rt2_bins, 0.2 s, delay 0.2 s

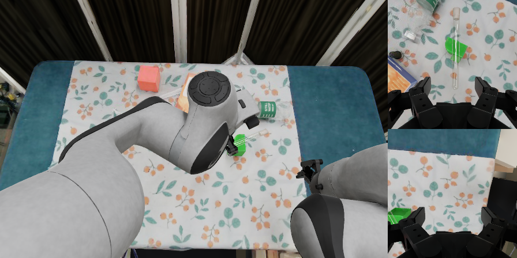R 328 -261 233, 0 0 -100, -99 -16 0, 85. L 477 -56 197, 11 -20 -97, -87 -49 0, 68. Camera 234 20 858, 36 2 -93, 9 -100 2

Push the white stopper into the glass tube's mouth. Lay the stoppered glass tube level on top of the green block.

0 128 128 128 128 128 128 0 128 128 128 128 128 128 52
